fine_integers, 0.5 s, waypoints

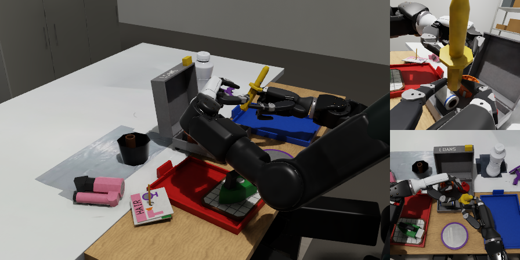R 438 -1 130, 59 81 -4, 80 -58 18, 18, tips 21 72 204, 16 113 201, 3 68 134, -20 76 137, -43 84 138. L 445 17 165, -50 -85 -16, 84 -53 16, 39, tips 6 85 185, 9 144 182, 20 97 133, 42 104 129, 65 111 125. Camera 57 906 578, 45 -76 -48, -86 -51 1
43830,-66,12964,-16571,-10408,-17512,1793,2077,7230,20362,1644,11327,20136,335,6843,13440,-2024,7620,13673,-4303,8445,13797,44541,1740,16456,17768,8320,-13751,3909,567,8478,18502,950,14381,18172,1958,9673,13261,4184,10362,12884,6464,11087,12545

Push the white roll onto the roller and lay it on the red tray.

43834,-70,12957,-16573,-10393,-17512,780,2090,7177,20368,1645,11352,20142,336,6844,13435,-2024,7620,13673,-4303,8445,13796,42708,-1001,15749,17741,8316,-13869,4411,575,8536,18491,952,14297,18168,1958,9673,13261,4184,10362,12884,6463,11086,12541
